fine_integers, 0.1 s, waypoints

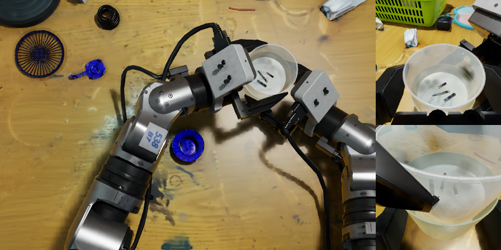R 311 -125 17, 65 69 -31, 73 -69 -1, 67. L 314 -123 72, 27 -93 -27, -96 -28 1, 72. Camera 153 6 707, 14 -1 -99, -7 -100 0
31078,-12543,1691,-20417,-8750,-14740,6675,31399,-12335,7216,16416,-12253,12418,7188

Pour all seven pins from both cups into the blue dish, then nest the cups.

31114,-12526,1693,-20508,-8763,-14750,6436,31449,-12266,7331,16425,-12148,12458,6974
